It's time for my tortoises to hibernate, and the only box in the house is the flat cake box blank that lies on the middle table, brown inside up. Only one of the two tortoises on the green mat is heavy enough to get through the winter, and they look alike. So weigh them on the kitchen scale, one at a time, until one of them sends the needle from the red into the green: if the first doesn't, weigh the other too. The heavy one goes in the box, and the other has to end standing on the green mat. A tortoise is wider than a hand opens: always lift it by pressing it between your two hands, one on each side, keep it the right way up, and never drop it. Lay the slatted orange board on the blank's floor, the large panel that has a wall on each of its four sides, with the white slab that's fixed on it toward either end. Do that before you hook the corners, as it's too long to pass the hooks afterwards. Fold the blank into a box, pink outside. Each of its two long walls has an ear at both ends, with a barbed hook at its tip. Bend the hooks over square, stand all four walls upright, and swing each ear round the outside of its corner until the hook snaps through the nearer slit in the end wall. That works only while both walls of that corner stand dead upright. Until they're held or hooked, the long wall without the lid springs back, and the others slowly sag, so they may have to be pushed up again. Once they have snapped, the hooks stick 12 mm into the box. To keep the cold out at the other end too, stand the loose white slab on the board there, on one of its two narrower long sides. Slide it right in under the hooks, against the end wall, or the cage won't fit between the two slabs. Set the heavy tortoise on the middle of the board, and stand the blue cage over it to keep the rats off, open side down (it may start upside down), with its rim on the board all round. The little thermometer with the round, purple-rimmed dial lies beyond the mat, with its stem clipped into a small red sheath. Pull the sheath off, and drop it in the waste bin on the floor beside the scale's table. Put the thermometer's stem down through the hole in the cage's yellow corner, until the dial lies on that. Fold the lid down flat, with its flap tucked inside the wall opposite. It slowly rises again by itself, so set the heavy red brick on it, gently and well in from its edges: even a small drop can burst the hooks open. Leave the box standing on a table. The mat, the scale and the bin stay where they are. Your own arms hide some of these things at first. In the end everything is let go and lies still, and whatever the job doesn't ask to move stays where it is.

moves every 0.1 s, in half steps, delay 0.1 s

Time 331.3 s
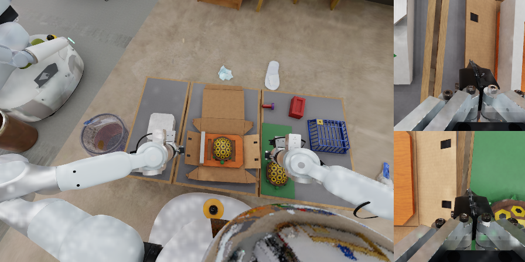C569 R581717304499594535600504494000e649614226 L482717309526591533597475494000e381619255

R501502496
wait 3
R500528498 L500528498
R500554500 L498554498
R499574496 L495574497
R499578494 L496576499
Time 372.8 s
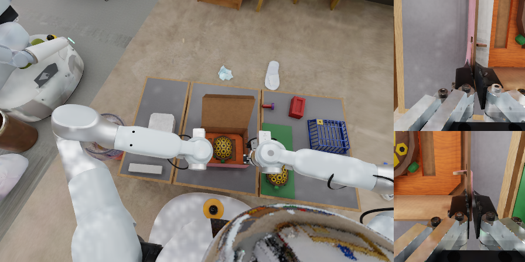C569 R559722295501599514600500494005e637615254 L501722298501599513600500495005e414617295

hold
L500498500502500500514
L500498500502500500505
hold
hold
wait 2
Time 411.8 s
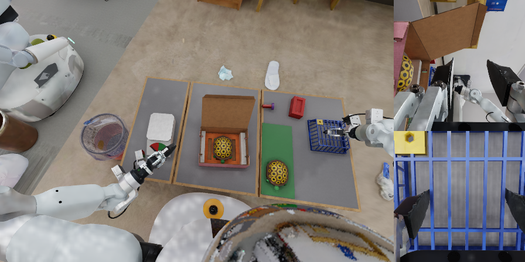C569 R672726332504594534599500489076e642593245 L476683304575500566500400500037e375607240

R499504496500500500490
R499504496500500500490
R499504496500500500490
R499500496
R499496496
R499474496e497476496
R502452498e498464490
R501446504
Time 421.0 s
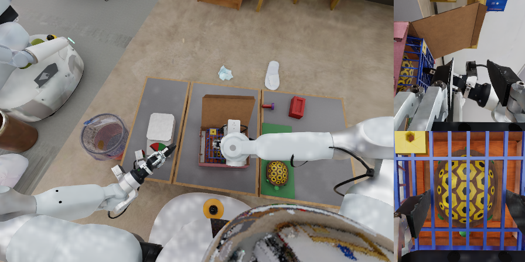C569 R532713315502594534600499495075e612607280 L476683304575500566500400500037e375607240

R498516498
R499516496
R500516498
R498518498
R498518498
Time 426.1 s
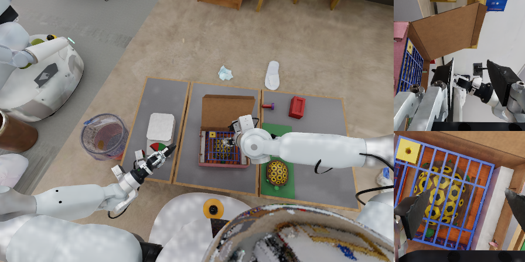C569 R543707320495592538596495526079e626600269 L476683304575500566500400500037e375607240

R569498528505470493493
R568498532505470493495
R572500538507470493494
R571502540507470493500e519460465
R573504543505472493494e509452476
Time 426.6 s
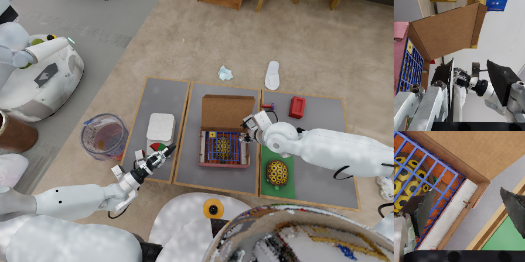C569 R555706327487590541585488552071e635596258 L476683304575500566500400500037e375607240

R575502551507470493495
R552500537505484495500
R550504535505486495495e492468501
R549506541505474495500e485464508
R552504537505482491500
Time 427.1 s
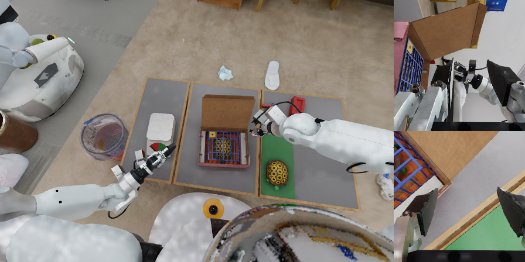C569 R568708336479589541568483572063e636587255 L476683304575500566500400500037e375607240

R551504541505484493500
R545508546505476495500
R551508545503482495500
R549508543503482495495
R550510551505476493495
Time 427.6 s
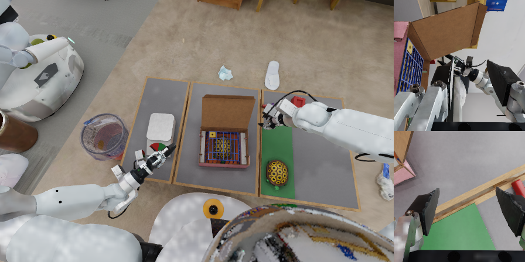C569 R579709346475588540552477582061e633585257 L476683304575500566500400500037e375607240

R549514545505482493500
R550516547503482495500
R548518549503476495500
R552516551505480493500
R550516549503482493500
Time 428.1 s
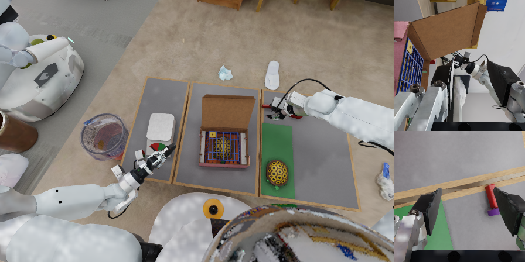C569 R589711358470587538533472590057e630587263 L476683304575500566500400500037e375607240

R548518549503480495500
R550518551503480495500e484546527
R533514529501490496500e492534515
R524510527504494497500
R520510523502488498500
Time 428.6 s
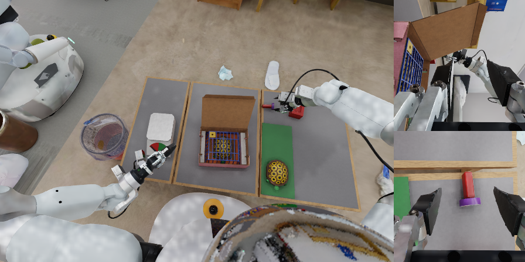C569 R598713368467587536518469593057e626594269 L476683304575500566500400500037e375607240

R524512525501490496500
R522510523502492498500
R515508516502494498500
R514508514502496498500
R510506511
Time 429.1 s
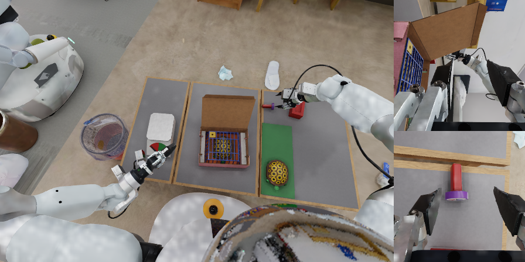C569 R602714373466587534511467594057e622599272 L476683304575500566500400500037e375607240

R512508510500496498500
R512506510500494498500
R510506511
R507506507
R502504502
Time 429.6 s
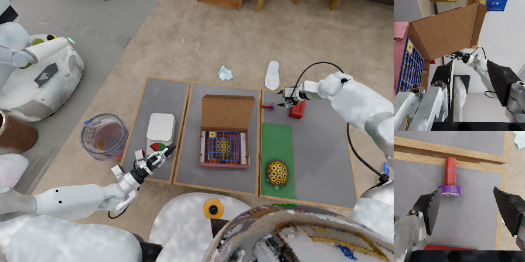C569 R605715376466588533507467594057e620602275 L476683304575500566500400500037e375607240

hold
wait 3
R500522498
R501542496
R501566494500502500500
R501574494
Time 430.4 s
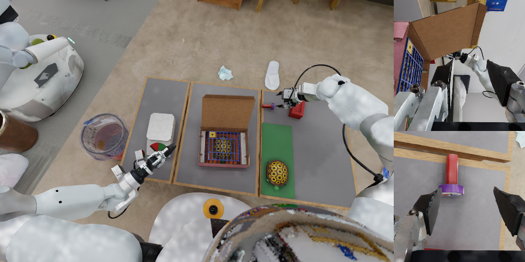C569 R605720376466588534507466594057e619606276 L476683304575500566500400500037e375607240

R499560494
R499544496
R500536502
R500526500500500500493
R500516498500500500493
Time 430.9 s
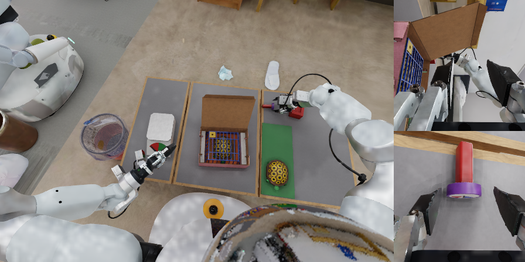C569 R605731376466588534507467594057e616614277 L476683304575500566500400500037e375607240

R502506502500502500470
R500502502500502500473
R500502500500500500481
R500500500500500500488
R500500500500500500488
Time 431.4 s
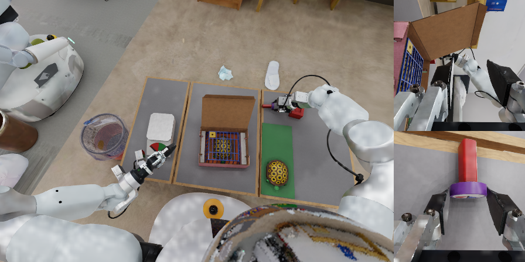C569 R605733376466588534508467594039e615616277 L476683304575500566500400500037e375607240

R500500500500500500488
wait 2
R500484500
R500468500
R504458501
R507458503e522474487
R506474501e516486487
R501486504
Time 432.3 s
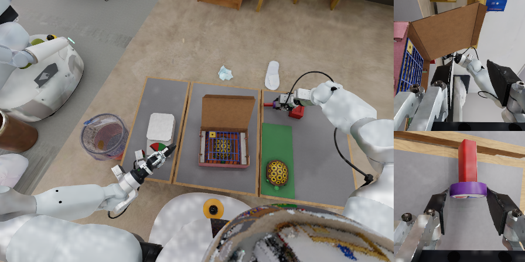C569 R605727376466588533507467594039e618611276 L476683304575500566500400500037e375607240

R502496500
hold
R504496501
R504498501
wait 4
R495496495504500499490 L512500498
R490492487508500499490 L522500497
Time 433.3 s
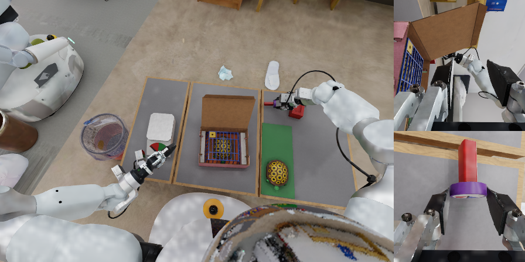C569 R605726376466587535508466594039e620610275 L477683305575500566500400500037e375607241

R475484467516498498490 L547500489
R465476455524498496490 L565500486
R470482460514498500490 L549498489
R470482460512498502490 L549498489
R472476464522500499490 L561502491
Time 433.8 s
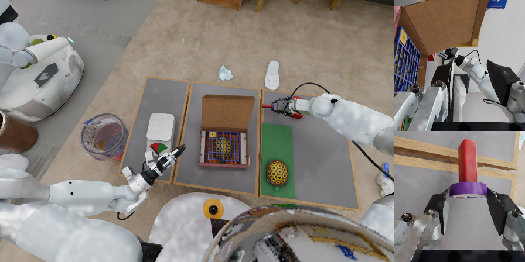C569 R600722370468582547506452587039e629600266 L487683303575500567501400499037e379611252

R466478451522498499490 L575496485e520544537
R464478447522498499490 L573498485e517548522
R466474451522500499490e542498441 L571498487
R466476449522500499490e540504441 L577498486
R464472449524500498490 L577498486e526558522
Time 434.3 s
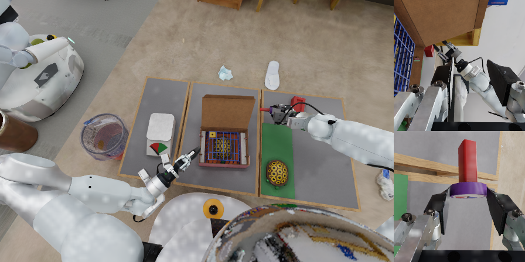C569 R594715361471571564504434575039e638596254 L504683301575500567501400499037e385621262

R463472443526498498490 L575498487e524564509
R468476450522498499490 L559496491
R470478446522500499490 L549496491
R465472443528498498490 L541500492e513542494
R470486446518498499490e518524461 L529500494e501536480
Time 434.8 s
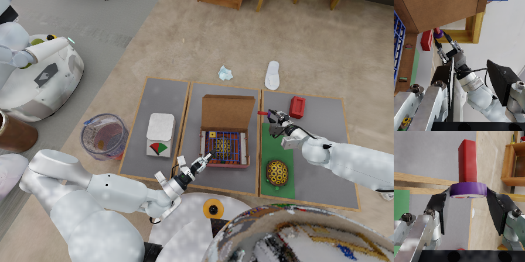C569 R586706350472553580501417555039e644598243 L520683298575500566500400499037e391633267

R474488447518500499490e517528465 L512500500
R470472448528500498490 L504500501
R470486450518500499490
R468492446516500500490 Le490512473
R464476447526498496490 Le487512468
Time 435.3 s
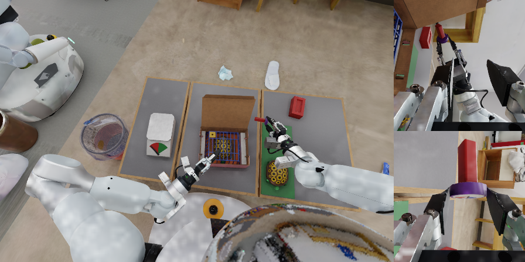C569 R580699340473536589498407536039e647604237 L523683298575500566500400500037e391637265

R468492450518498497490 L496502503
R468494450518500499490
R460482447526500496490
R456494452518498497490e496546501 Le490510473
R454498452518496499490e494552503 Le490510471
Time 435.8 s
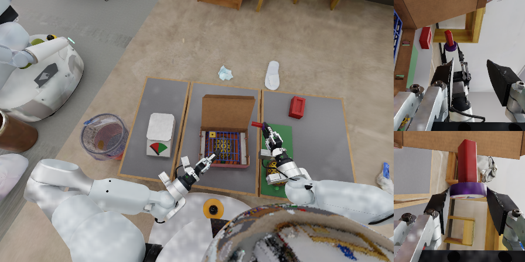C569 R572692329474515595494401514039e646612237 L523683298575500566500400500037e390638261

R452486453526498498490
R457498454518498497490
R451500457516494502490
R468498473512500500490 Le492508477
R463502469514504496490e499646278 Le492508473
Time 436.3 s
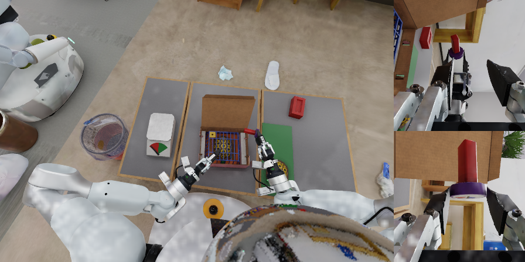C569 R561688319470496595493400494039e644625236 L523683298575500566500400500037e389639258

R475496467517510493490e483650270
R468498452525512492490e454656276
R469500444530514487490e432650290
R469506440530514487490e419634314
R489516451519514491490e431598351 Le492508477
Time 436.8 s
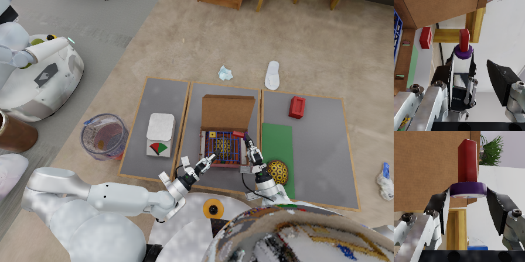C569 R548683314467481593493403477039e641647211 L523683298575500566500400500037e388640256

R492524459511512494490e439570392 Le492508475
R485520470508508499490
R475506480510502500490
R476502486508500501490
R482502489506502499490e464528463
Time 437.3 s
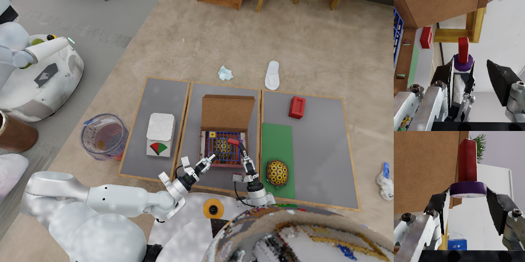C569 R543684306471470591488407465039e629662192 L523683298575500566500400500037e387641253

R484500490504502499490e463526457 Le494508477
R491504491502502502490 Le494508475
R491504491504500501490
R487502492e469518468
R485502492504500499490e462520461
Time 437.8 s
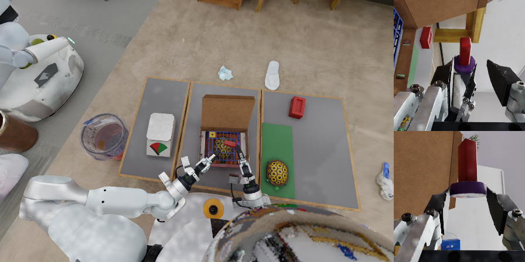C569 R539683304470465589487409460039e623666186 L523683298575500566500400500037e386642250

R497504494
R500506498 Le497506480
Re490504487 Le497506482
Re490504487
hold
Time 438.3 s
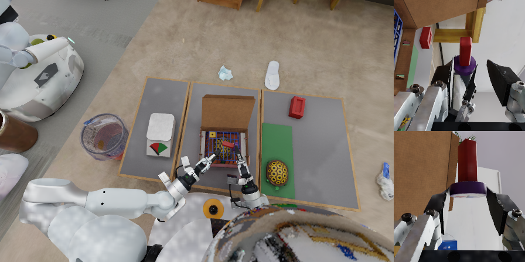C569 R538683303470464588487410459039e619669182 L523683298575500566500400500037e386643248

hold
hold
hold
hold
hold
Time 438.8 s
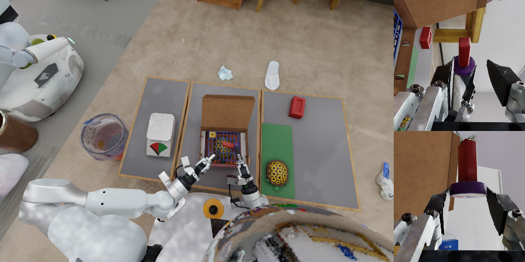C569 R538684303471464589487410459039e618669181 L523683298575500566500400500037e386643248

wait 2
L510502511
L519504521496500499500
L524500527
L522498525497500496500e512526496
L519500521e511524490
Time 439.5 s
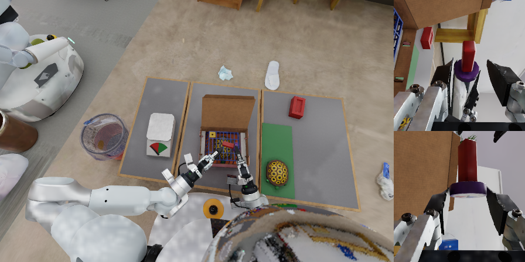C569 R538684303471464589487410459039e618669181 L526684301575501566499400502037e388645249

L515502516
L510500511
L509498509
L512498510
L514496512e509518491
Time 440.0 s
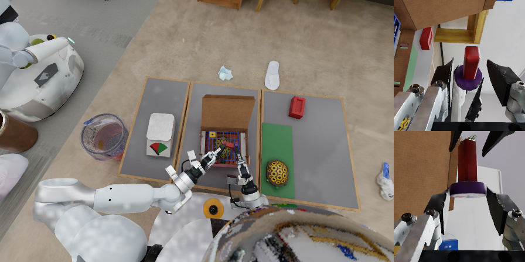C569 R538684303471464589487410459039e618669181 L529685304575501566499400503037e390649249

L512498512e506518487
L505498507500498498487
L503498504500500498487
L502498502500500500475
L500498502500500500481
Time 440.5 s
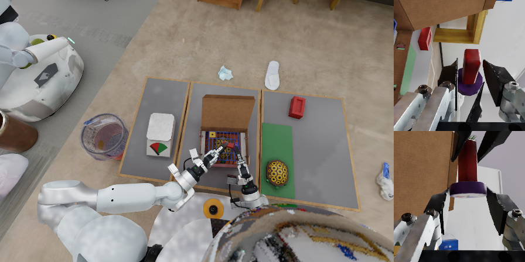C569 R538684303471464589487410459039e618669181 L531685306575501566498400503024e391651247

L500498502500500500488
L502498502500500500493
L500498502500500500493
L500498500500500500493
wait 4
R500500500500500500514
hold
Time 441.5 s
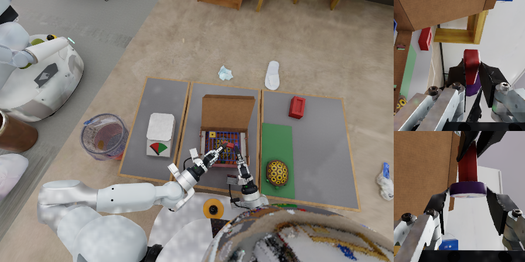C569 R538684303471464589487410459039e618669181 L531685306575501566498400503016e391651248

R500500500500500500496
R500500500500500500492
R500500500500500500492
hold
hold
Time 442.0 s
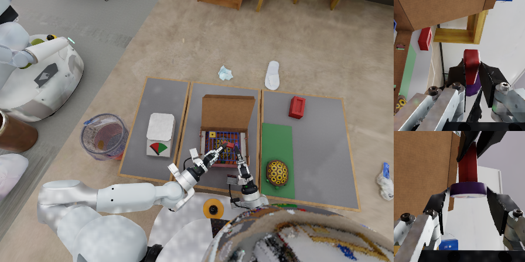C569 R538684303471464589487410459040e618669181 L531684306575501566498400503016e391651248

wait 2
R500500500500500500508
R500500500500500500508
R500500500497490496507e501490480
R500500498497480490500e517478481
R510500500496474486500 Le500508484
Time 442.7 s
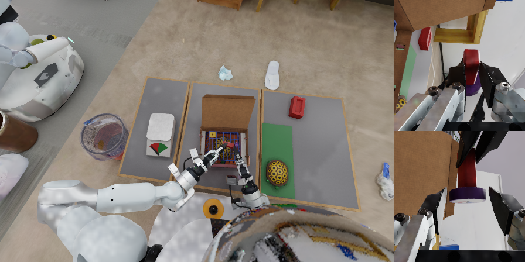C569 R537684303467465588488409459046e618669180 L531684306575501566498400503016e391651248

R506500501495468483500 Le501510482
R507496503497468482500
R507494503497466482500
R505496503498470484500
R507494505500476486500
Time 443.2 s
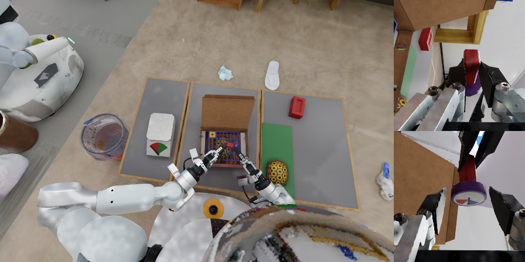C569 R537685302438476575488409460047e631657185 L531684306575501566499400503016e390652246

R505496503501486492500 Le501510482
R507498503501494496500 Le501510480
R502498502500498498479
R502500502500500498479
R500498502500500500484e497504494
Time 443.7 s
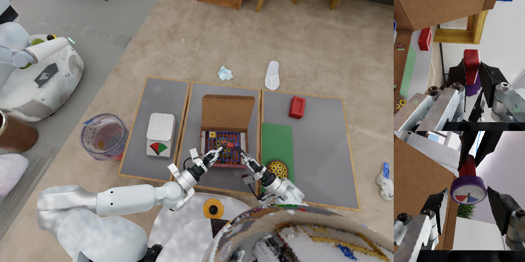C569 R537684303431480569487410460043e635653188 L531684306575501566498400503016e390653243

R502498500500500500489
R502498500500500500489
R500500500500500500489
L496500501
L492500503
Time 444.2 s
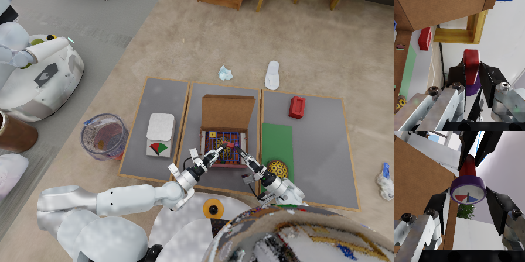C569 R537684303430480569486410460039e635653188 L531684306575501566498400503016e390653243

L483502507
L473502510
R505500503 L462504516
R507502505 L457506521e481476481
L466504513e485482480
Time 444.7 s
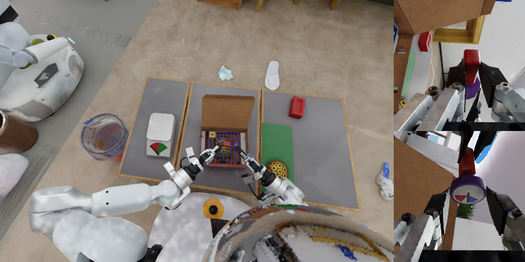C569 R537684303430480569487410460039e635653188 L526684307575500566498400503016e388649242

L471504510
L481504507
L486502504
L486500504
L485500506
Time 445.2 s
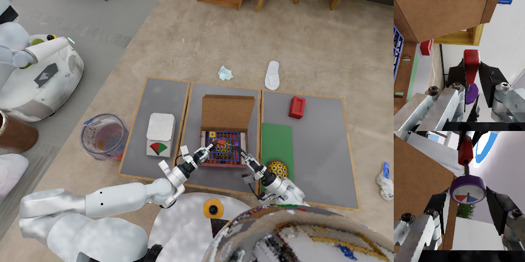C569 R538684303430480569486410459039e635653188 L521685309575501566498400503016e385646240

L485502506
L483502505
L488502504
L496502503
hold
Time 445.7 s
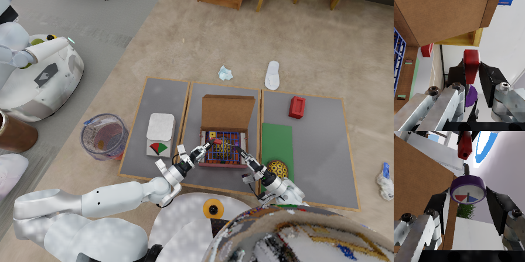C569 R538684303430480569486410459039e635653188 L518685310575501566498400503016e383643239

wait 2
L488502502501500504490
L476506504501500508490
L453512509502500516490
L437514512503500520490
R498502500 L447510510504500516490
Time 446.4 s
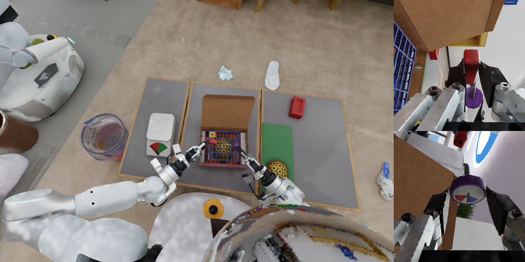C569 R538684303430480569486410459039e635653188 L513687311575505566504400503016e381639239

R496504503497502494490 L449510510504502516490
R495506505497502490490 L439512511503502520490
R493500505497500490490 L428516517504500524490
R497498505499500494490 L455508511504500516490
R493498507498500488490 L455508509504500516490
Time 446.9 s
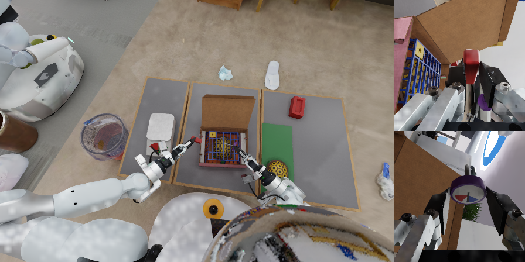C569 R537686304430486570481409463039e636651188 L498691314573516566521402500016e376623237

R492504513493502483490 L441514511503500520490
R488500516493502481490 L427516515504500524490
R491496509498502488490 L453508511502500516490
R491494509498500486490 L453510511502500516490
R490506514493502481490 L441514511503502520490
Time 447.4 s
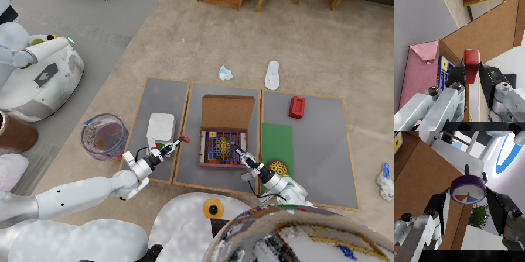C569 R535688306430500572468411468039e638648189 L484694316570526566537407498016e374611235

R486500516493502479490 L426516517506502523490
R489494510496500488490 L451510513504500516490
R489494510496500488490 L453510511502500514490
R490506514493502481490 L441512511503500520490
R484500517493502479490 L424516518504500524490
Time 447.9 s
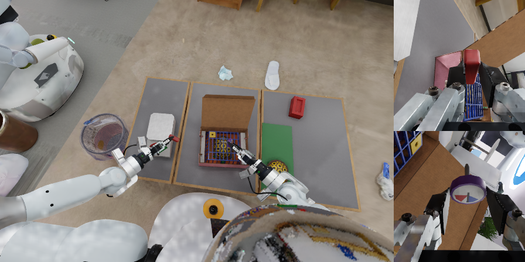C569 R533691309433514573455414475039e640646191 L472698318567534566549413495016e374603234

R488492512498500488490 L451510511502500516490
R486492512498500488490 L451510511504500516490
R488504514493502481490 L441512513505500519490
R482498517493502481490 L422518516504500524490
R486490512498500490490 L451510509502500516490
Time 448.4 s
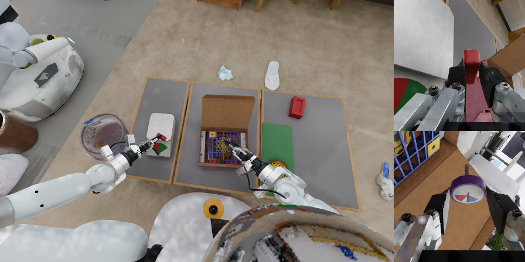C569 R532694312438531572440422482039e639648195 L457702321561543567563423493016e374596232

R484492513498500488490 L449510512502500516490
R486504516493502481490 L439514511503500520490
R481496519493502481490 L422518516504500524490e505472507
R484488515498500490490 L451512509502500516490e503482510
R484490515497500490490 L453510509502500516490
